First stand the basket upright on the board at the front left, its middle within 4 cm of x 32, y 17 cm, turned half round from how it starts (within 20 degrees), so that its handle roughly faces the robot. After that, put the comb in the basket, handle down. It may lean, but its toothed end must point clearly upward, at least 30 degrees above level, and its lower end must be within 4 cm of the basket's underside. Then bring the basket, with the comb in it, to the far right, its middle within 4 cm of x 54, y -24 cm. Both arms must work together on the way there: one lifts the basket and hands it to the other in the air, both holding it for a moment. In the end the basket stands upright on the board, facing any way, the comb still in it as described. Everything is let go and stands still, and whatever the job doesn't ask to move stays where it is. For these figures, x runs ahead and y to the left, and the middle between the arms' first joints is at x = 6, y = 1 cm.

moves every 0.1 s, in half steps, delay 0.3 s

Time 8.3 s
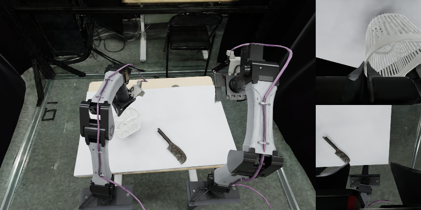C556 R568654360496588547600502505087 L454704371502600493560493420004

L531542455499606498497
L523552471499574498497
L514550482497546500497
L511538495499524498497
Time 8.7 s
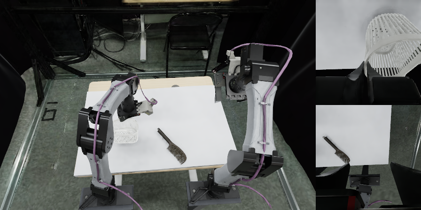C556 R568654360496588547600502505087 L459705363499600494506494400004

L508528494497512500497
L511518495497508500497
L511512495497506500497
L511512495
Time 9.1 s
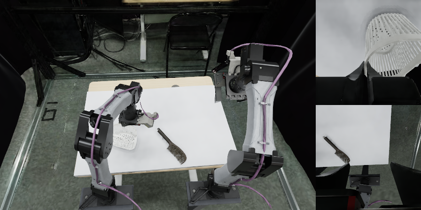C556 R568654360496588547600502505087 L460712361498600494483494402004

L511512495
L511512495
L511512495
L509510496
L505508496
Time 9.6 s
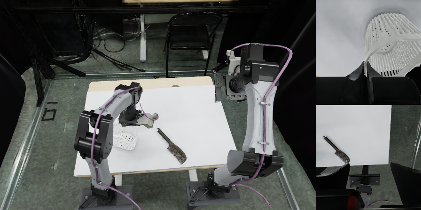C556 R568654360496588547600502505087 L460712361497600494481494402004

L505508496
L503506498
L503506498
L502504499
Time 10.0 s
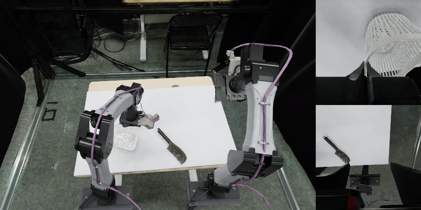C556 R568654360496588547600502505087 L461713360497600494480494402004

L502504499
L502504499
L502504499
hold
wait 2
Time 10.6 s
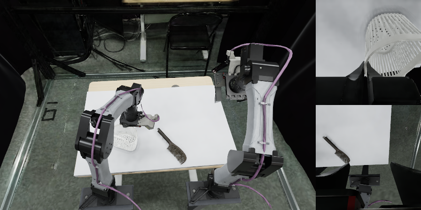C556 R568654360496588547600502505087 L461714360498600493480493402004

hold
R513500498 L500486500500500500540
R528500497 L500474500500500500540
R559500492 L504438502502500499540
R586500489 L511404509506502498538
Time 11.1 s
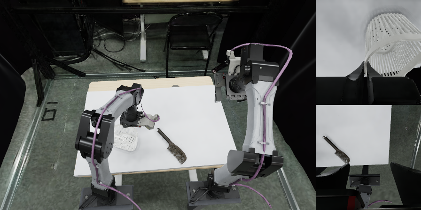C556 R568654360496588547600502505087 L461714360498600493480493402010

R603498489 L556410499510514493532
R607494494504490502500 L596430482512526489515
R609486497510486497500 L628458459509534489500
R610482499518486494500 L638472452508534487500
